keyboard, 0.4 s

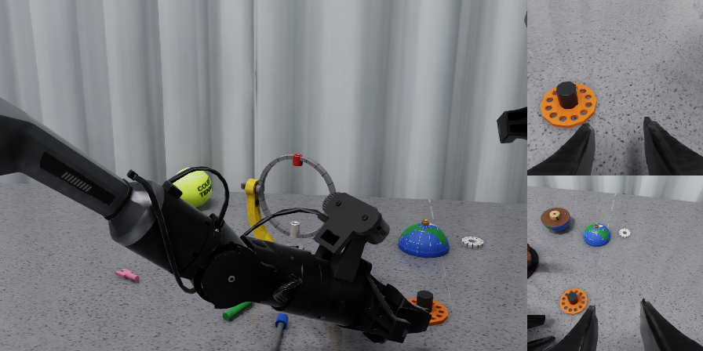R 259 157 535, 4 57 82, 100 -6 0, 28. L 148 346 584, 82 43 38, 43 -4 -90, 33. Camera 391, 0 32 95, 100 0 0

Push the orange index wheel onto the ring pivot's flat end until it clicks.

L> d2 f9 w20 i3 q3
